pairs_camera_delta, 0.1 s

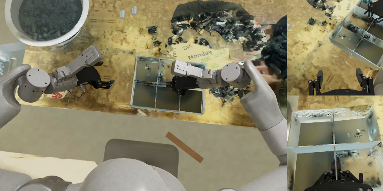R 97 -41 925, -71 7 70, 11 -97 21, 3. L -132 -76 841, 60 -21 77, 52 83 -18, 70. Camera 958, 0 -21 -98

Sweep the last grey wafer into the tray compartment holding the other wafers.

R: position x=-1 y=-4 z=+4 rotation rx=+0.1 ry=+0.1 rz=+0.1 grip=-3 | L: position x=+0 y=+0 z=+0 grip=+1
